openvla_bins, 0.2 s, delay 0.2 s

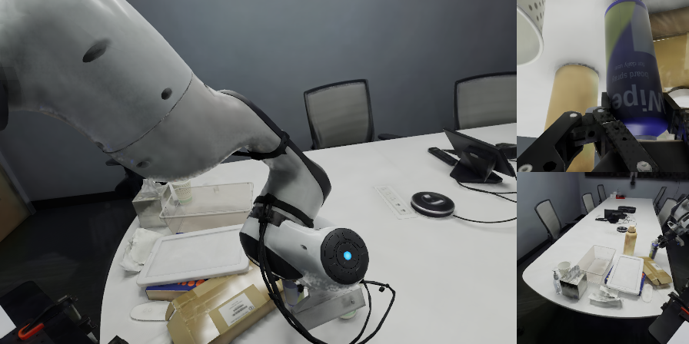R 75 232 663, -9 38 92, -94 27 -21, 49. Camera 658, -11 -88 -46

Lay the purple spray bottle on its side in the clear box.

106 98 147 118 124 101 27
